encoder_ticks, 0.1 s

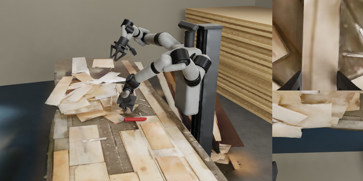R joints -38 73 3 -142 -11 -44 -91, 403 -156 310, 55 2 -84, 1 100 3, 89. L joints 45 159 67 -118 64 -5 -53, 373 26 40, -27 -36 -89, -81 58 1, 35. Camera 919 1637 781, -32 -88 -34, -94 34 0
1614,2878,2083,436,1925,1544,1010,89,2556,3857,2810,700,2776,1990,1440,35

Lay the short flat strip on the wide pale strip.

1601,2895,2063,437,1916,1548,1037,89,2538,3813,2779,711,2774,1984,1413,24
